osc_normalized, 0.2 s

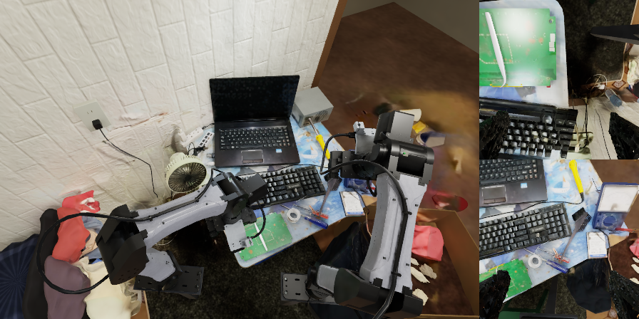R 267 -267 310, 46 3 -89, 2 -100 -3, 94. L 149 44 122, 0 2 -100, -40 92 1, 93. Camera -103 9 898, 54 3 -84, 6 -100 1

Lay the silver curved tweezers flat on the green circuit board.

[0.000, 0.000, 0.000, 0.000, 0.000, 0.000, -1.00, -0.006, 0.039, 0.011, 0.000, 0.000, 0.000, -0.99]
